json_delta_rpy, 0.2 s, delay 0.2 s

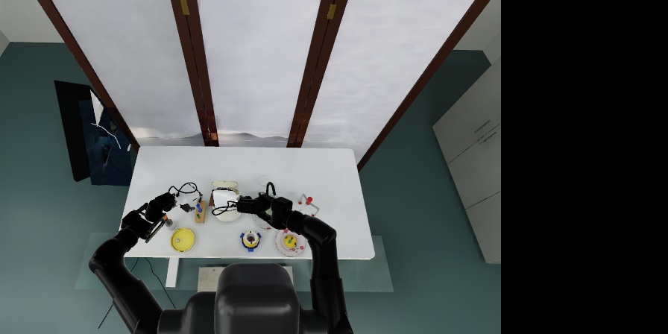R 465 86 167, 9 -1 -100, 3 100 -1, 15, tips -52 131 176, -58 171 194, -58 128 143, -77 133 132, -96 140 122. L 481 220 96, -18 -30 -94, 83 -56 3, 31, tips 38 113 198, 41 178 210, 43 126 150, 64 130 145, 85 133 139. Camera 22 -6 1269, 49 -1 -87, 0 -100 1

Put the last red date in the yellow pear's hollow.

{"right": {"position": {"x": -26.5, "y": -23.0, "z": -17.4}, "rotation": {"roll": 0.1, "pitch": -0.1, "yaw": 0.0}, "grip": 0.00}, "left": {"position": {"x": -39.7, "y": 23.8, "z": 17.4}, "rotation": {"roll": 1.4, "pitch": 0.2, "yaw": 8.5}, "grip": 0.39}}
